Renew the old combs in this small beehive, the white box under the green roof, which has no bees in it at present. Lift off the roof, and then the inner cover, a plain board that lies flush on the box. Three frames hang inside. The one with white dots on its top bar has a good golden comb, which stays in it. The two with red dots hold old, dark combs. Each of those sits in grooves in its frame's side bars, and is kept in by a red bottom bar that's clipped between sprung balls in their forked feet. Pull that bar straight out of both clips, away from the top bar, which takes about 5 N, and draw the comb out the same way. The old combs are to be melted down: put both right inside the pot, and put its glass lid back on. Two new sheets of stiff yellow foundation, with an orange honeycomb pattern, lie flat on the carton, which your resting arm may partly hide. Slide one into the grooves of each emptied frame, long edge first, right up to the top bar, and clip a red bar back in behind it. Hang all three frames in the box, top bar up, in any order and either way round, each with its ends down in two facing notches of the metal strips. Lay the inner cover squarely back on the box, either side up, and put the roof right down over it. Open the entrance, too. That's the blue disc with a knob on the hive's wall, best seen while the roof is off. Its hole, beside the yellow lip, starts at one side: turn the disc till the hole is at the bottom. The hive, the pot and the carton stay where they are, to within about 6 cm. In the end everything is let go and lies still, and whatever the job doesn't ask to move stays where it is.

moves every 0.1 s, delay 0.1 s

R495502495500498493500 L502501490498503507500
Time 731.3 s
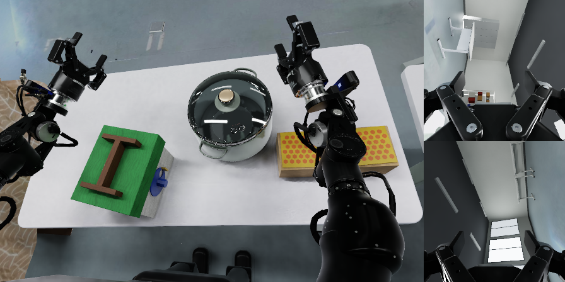C565 R521616373472482594526404490088e537603252 L401613379545488589481402496087e360597265

R490504490500497486500 L504502480496507513500
R488506485500496479500 L502502469494510520500
R486508482499495474500 L503503462493511524500
R485507481499494473495 L503502457494512526489
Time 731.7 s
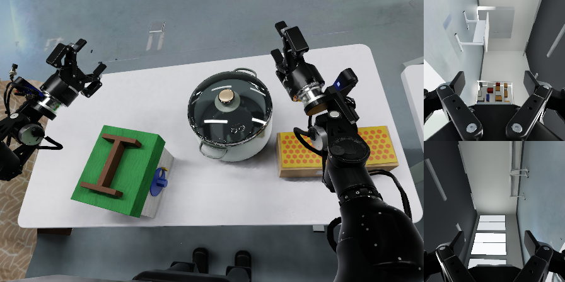C565 R515619368462492592499400491088e543601249 L404615368556509582507400505087e349590260

R486506481500494473495 L504502455494512526489
R486506481501494473491 L506501453493512525480
R485504482501494473493 L507500450493512525486
R484503482500495473491 L506500459495510520479
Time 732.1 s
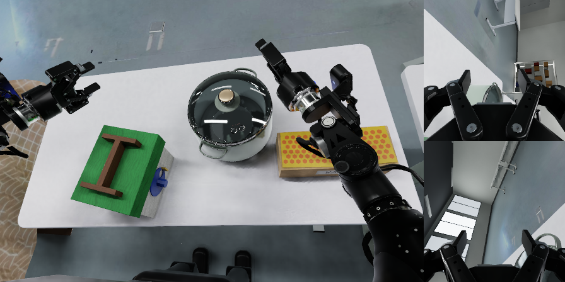C565 R508623360454510588462408490079e551595244 L406618348561539569545411511066e339577253

R484502482500494473494 L505498469497508514486
R484502482501494473493 L505501473497507512491
R484502483501494473495 L505501473497507513500
R482502483501494474500 L504501478498506511490
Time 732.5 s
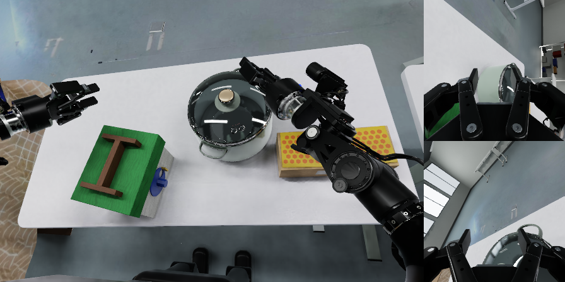C565 R501626352455529584430430486071e555586243 L408620336558555560562422510052e335569249

R483501483501494474500 L503499482499505509491
R482501483501494474500 L503501484498504509494
R481501483501493474500 L504501484498505508500
R481501483500493475500 L504500484498505508500
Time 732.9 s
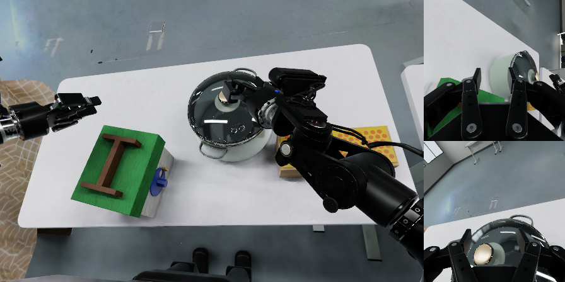C565 R494628345462545581410461480070e555579246 L409620329555563555572431508043e335566248

R482501484500494476500 L503501484498505509500
R482500487501494480500 L505501482498506510500
R483500489501495483500 L505503480497506511500
R488501492501497488500 L505503480497507512500
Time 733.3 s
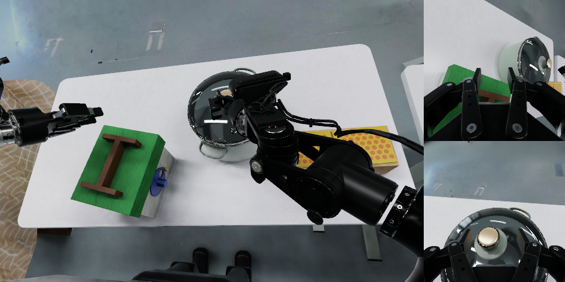C565 R489630339473556578404490474070e552575250 L409622321548573549582443505043e335563248

R490500493500497491500 L506503480497507512500
R495501496500498495500 L507503480497507512500e507485509
R497499499 L507504480497508512500e509478511
Re498492502 L505502483498508512500
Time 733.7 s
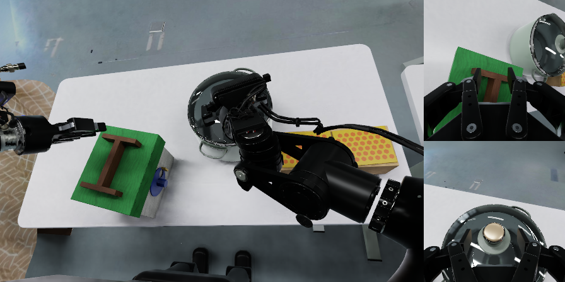C565 R487629338475558578404498471070e550573253 L410625313538583540591459499043e338558251

Re498490503 L505502483497508512500
R499497501 L505502484497507512500
R499498501 L504501487498507512500
L504502486498507512500
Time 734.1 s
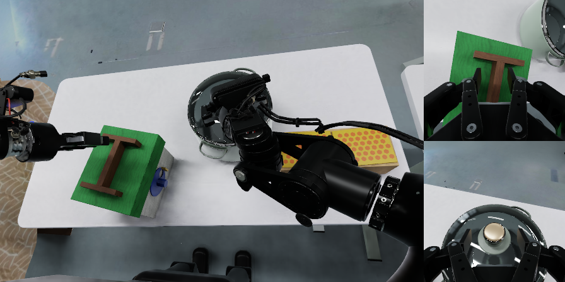C565 R487630338475558578404498471070e550571253 L411627305527591532596474492043e345546256

L504503485498507511500
Re498492502 L505505483497509513500
Re497490502 L504507481496509515500e541467512
R499496501 L504505485497508512500
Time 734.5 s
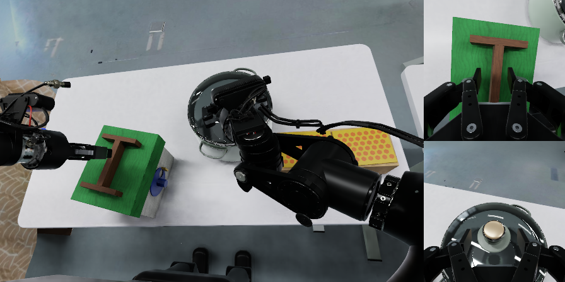C565 R487630338475558578404498471070e550570253 L412630298513596525598491483043e355536260

R499497501 L503503490499506509500
L501502494499503505500
L501500498e509493500
Le504495499
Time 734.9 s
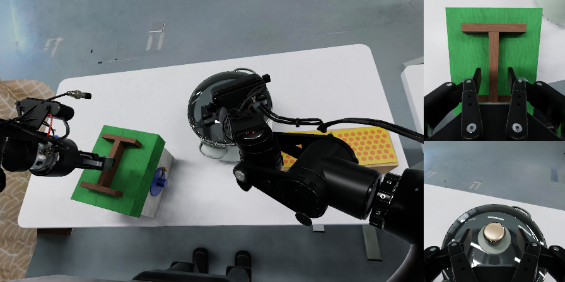C565 R487630338475558578404498471070e549569254 L412631295506597523597499478043e363531262

hold
hold
hold
R498506505 L500506501
R496511510 L500513501
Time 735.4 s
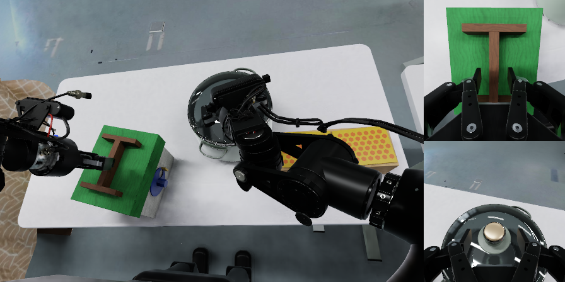C565 R487630339475557578404497471070e549569254 L412631296507597524597499477043e365530263

R495514510 L500517501
R495514509 L500517501e518496507
R496513508 L500517501e522493506
R497513507e490500508 L499514503
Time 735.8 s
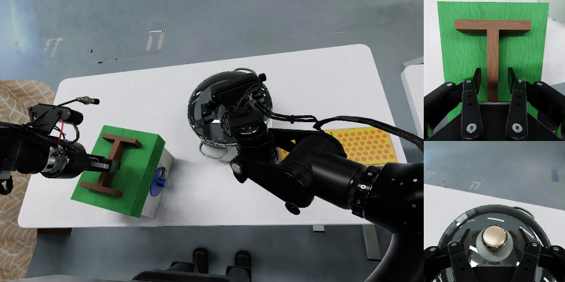C565 R485635343475557578404498471070e546572257 L413638296507597523597499478043e368531265

R497512507e490499508 L500508502
R496507508 L500504500
R496504505 L500501501500500500460e512492498
R499503501 L500501501500500500460e512492498
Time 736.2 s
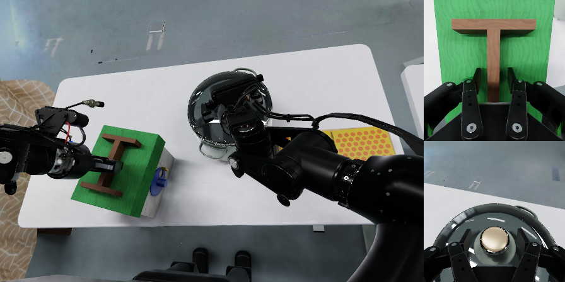C565 R484639345475558578404497471070e543572259 L413640296507597523597498478030e372530266

L499499502501500500471
L501499501501500500484
L500499501501500500484
L500499501501500500484
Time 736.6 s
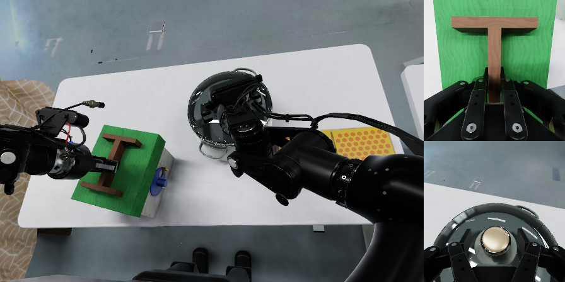C565 R484639345475558578404497471070e543573259 L412640296506597523597499477017e374529266

R500500500500500500460
R500500500500500500460
R500500500500500500460
R500500500500500500460
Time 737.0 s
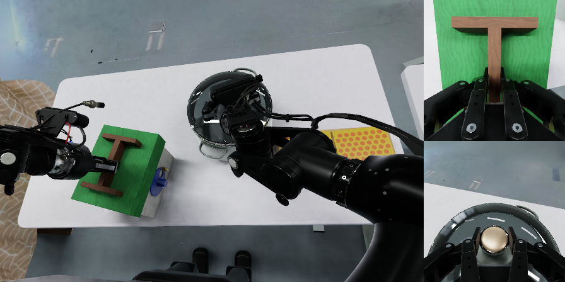C565 R484639345475557578404497471045e543573259 L413640296506597524597499477017e374529266

R500500500500500500460
R500500500500500500460
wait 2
L500486500
L500472500
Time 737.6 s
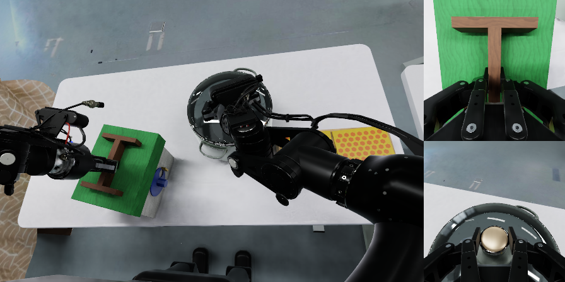C565 R484639345475557578404497471045e543572259 L412638296506597523597500478017e374527264

R500489500 L502464502
R500477500 L502463502e507473473
R508471505501502499490e503478497 L495471506500500498490e505478476
R517471511503504499490e503478497 L487477511
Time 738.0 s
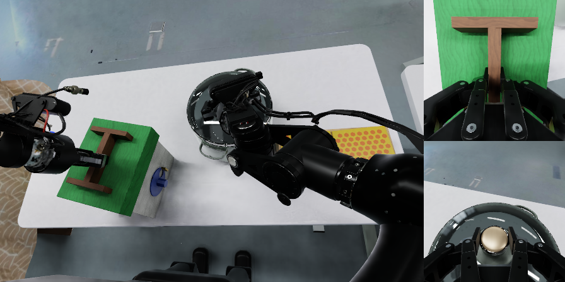C565 R485635344476560577404497472045e544569258 L412625297507597523597498477017e371521256

R536473518505508498490 L471484519499499498490
R549475522506510498490 L460487526498499497490
R561479524506512500490 L448492532498496498490
R564481524506513503490 L446495533497495499490
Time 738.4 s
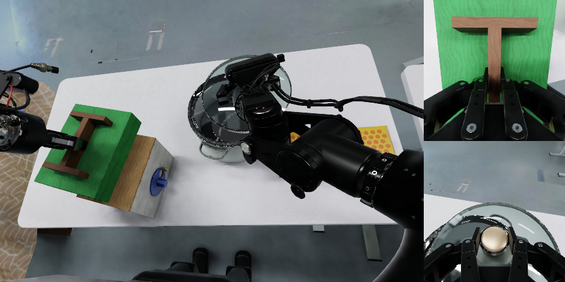C565 R503628351487556582401501483045e547565255 L397619306509597521597496477017e364522253

R567485523506514505490 L444502535497496498490
R567489523507514505490 L445508535497497497490
R567497523507515500490 L450522532498496494490e487530519
R565503522507516495490 L455533533499496492490e493534523
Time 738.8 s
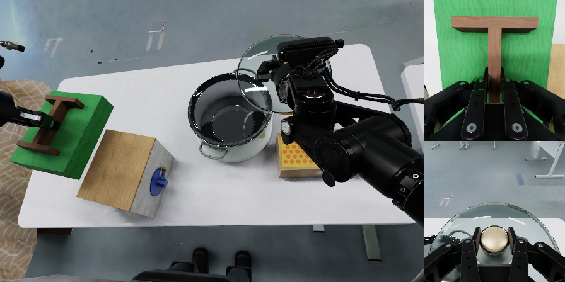C565 R530625359501549587400498503045e550567252 L376622321513597519598491480017e356533258

R556516520507516491490 L462547528500493496490
R549526517506515489490 L470555526501490499490
R531542509501511492490 L481559521500488502490
R518551503498508497490 L483560520500485505490
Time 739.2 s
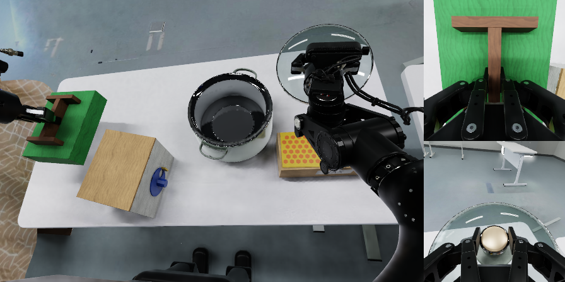C565 R552635365526542587403510524045e546576256 L363641333512597523599489493017e357547268

R502557496494504504490 L489555516500486507490
R494557491492501510490 L491549513500488507490
R491548491492499512490 L496538509500492504490
R492539491493499510490 L498530505500495503490
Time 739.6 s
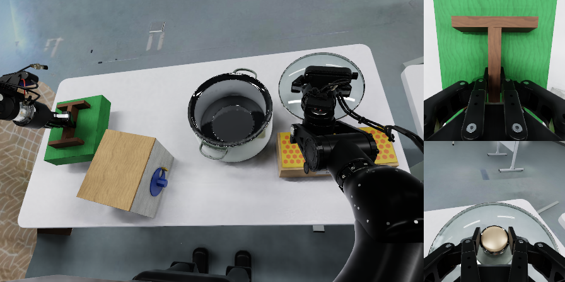C565 R550659362523554581403502525045e540587258 L360660339500597524599498510017e363560275

R495527495497500506490 L499523502
R497520499499500503490 L501519501
R499515502 L501510500
R500512502 L502504500
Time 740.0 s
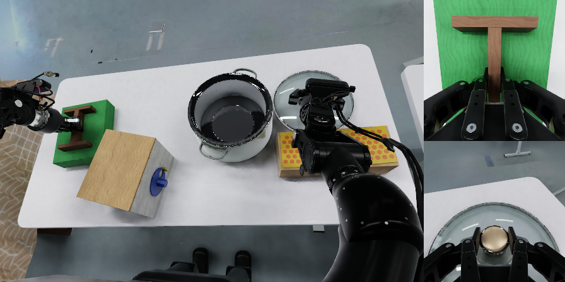C565 R549669360519559579403498525045e537593258 L359667339497597524599500512017e365567277

R499506502 L502501501500500499524
R499501502 L501501500500500499524
L501501499500500500520
L501502498
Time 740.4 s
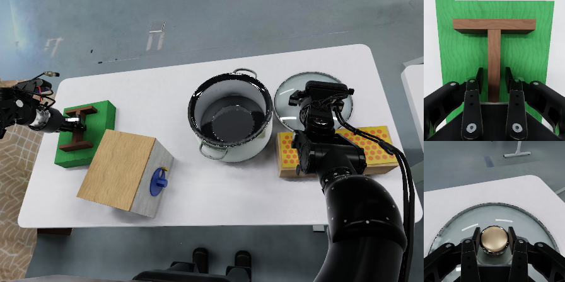C565 R550670360519558579403498525045e535595258 L359667340498597525599499512040e366567277

L501501499
hold
hold
R498500500500500500521
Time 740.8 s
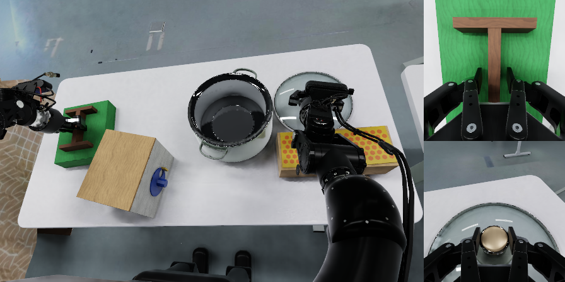C565 R550670361519558579403498525045e535595258 L359667340498597525599499512040e365567277

R499500500500500500522
R499500500500500500519
R501499500500500500505
hold
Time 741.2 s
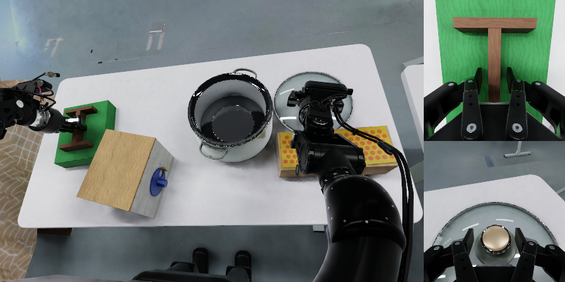C565 R549670360519558579403498525064e535595258 L359667340498597525599499512040e365567277

hold
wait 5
R498487493 L500487499
R496474485 L500473499
R493465479501500504500 L505467496500501497500
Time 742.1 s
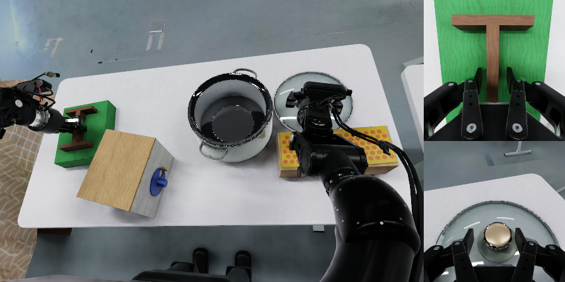C565 R547666357518559579403497525064e541590256 L360663339498597524599499512040e364563276

R490465474501499508500 L511471490499503494500
R478468466500497516500 L522474477498505488512
R470469460500496522500 L530475469497507483512
R466473456499495523494 L536475462496507480533
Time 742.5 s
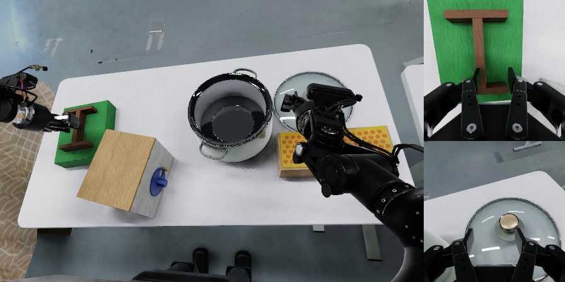C565 R535654344501561579405476520064e554579247 L368653330516597520598483505050e358553271

R466478454498495522494 L538475460495506480527
R463484453496495521488 L541480459495507481526
R461487453496494519491 L542485459495508482512
R457492455497495518490 L541494461494508487506
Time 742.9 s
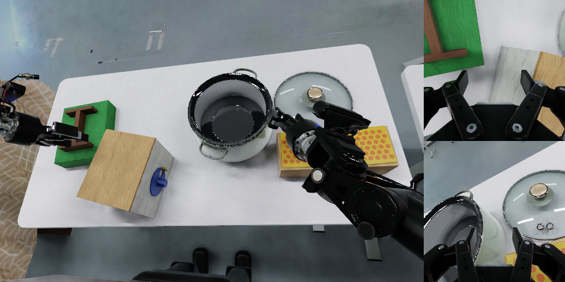C565 R517646326475560576416448513053e563573235 L385645313543590509590457498085e351548264

R455496456498496519494 L539500465493507492500
R450500458499496520489 L534504471494505496500
R449504460500497520491 L528507476495503498500
R445509463500498522492 L520506482496502499500e510495507
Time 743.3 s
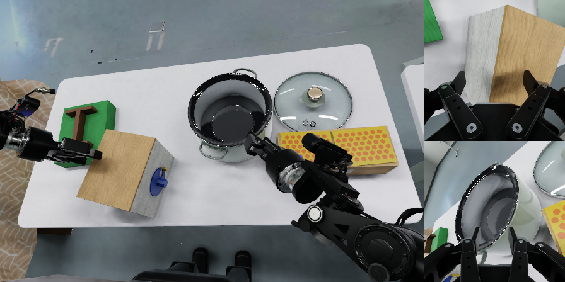C565 R497643311456549575433427508041e564577229 L398646301550586498586450496086e351547263

R441514464500499524500 L515506486497502500500e510495507
R439520467498499525500 L507503494
R438524469496498525500 L502500498
R440527474494499525500e473564491
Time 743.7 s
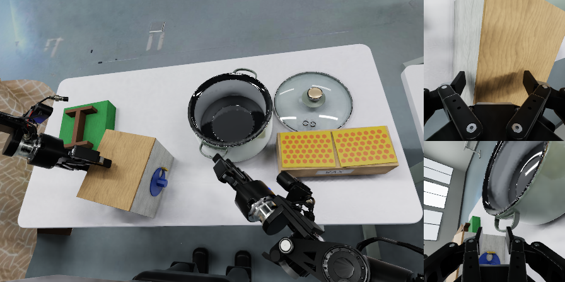C565 R474648299440530574461408507038e559594229 L402647298551586495586449497086e353546265

R439528476492499525500e466564485
R442532476489499524500
R445531479488499522500
R454525485489500518500
